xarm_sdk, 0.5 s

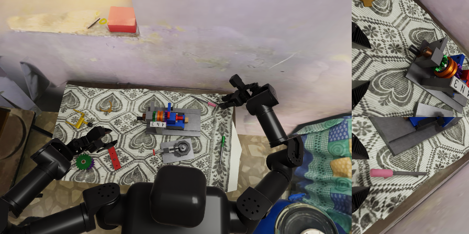R 552 -225 92, 6 56 -82, 85 -46 -25, 41. L 302 331 167, 42 -44 -79, -82 -56 -12, 48. Camera 68 15 1243, 32 1 -95, 6 -100 1
right.set_servo_cartesian([552.3, -224.8, 91.9, -162.9, -30.5, 52.6])
right.set_gripper_position(372)
left.set_servo_cartesian([302.5, 331.4, 166.8, -171.1, -36.8, -61.2])
left.set_gripper_position(434)

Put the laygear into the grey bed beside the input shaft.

right.set_servo_cartesian([552.2, -224.5, 91.7, -162.9, -30.5, 52.6])
right.set_gripper_position(362)
left.set_servo_cartesian([195.5, 404.9, 157.1, -165.6, -51.6, -41.0])
left.set_gripper_position(440)
